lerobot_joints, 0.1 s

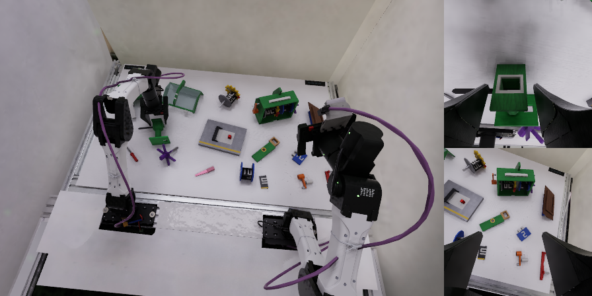R joints -5 44 77 -55 -14 -15, 215 -288 362, 91 18 -37, 25 -95 16, 88. L joints -3 128 105 -66 -1 -16, 404 283 47, 4 2 -100, 23 -97 -1, 67. Camera -161 -50 922, 47 3 -88, 10 -99 2
{"right_j1.pos": -4.7, "right_j2.pos": 43.6, "right_j3.pos": 76.7, "right_j4.pos": -55.2, "right_j5.pos": -14.1, "right_j6.pos": -15.3, "right_grip.pos": 100, "left_j1.pos": -3.2, "left_j2.pos": 127.7, "left_j3.pos": 105.4, "left_j4.pos": -65.9, "left_j5.pos": -0.8, "left_j6.pos": -15.6, "left_grip.pos": 76}

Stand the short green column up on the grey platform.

{"right_j1.pos": -4.7, "right_j2.pos": 43.6, "right_j3.pos": 76.7, "right_j4.pos": -55.2, "right_j5.pos": -14.1, "right_j6.pos": -15.3, "right_grip.pos": 100, "left_j1.pos": -3.2, "left_j2.pos": 127.4, "left_j3.pos": 105.8, "left_j4.pos": -66.2, "left_j5.pos": -0.8, "left_j6.pos": -15.4, "left_grip.pos": 76}
